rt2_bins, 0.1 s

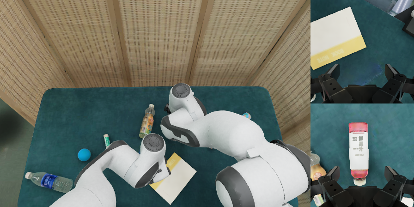R 487 -58 138, 10 -5 -99, -45 -89 0, 85. L 216 66 151, -10 5 -99, -48 87 10, 85. Camera 38 29 1158, 46 3 -89, 5 -100 -1

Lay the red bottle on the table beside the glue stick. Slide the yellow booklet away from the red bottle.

0 129 128 126 127 128 129 0 127 127 127 128 128 126 0
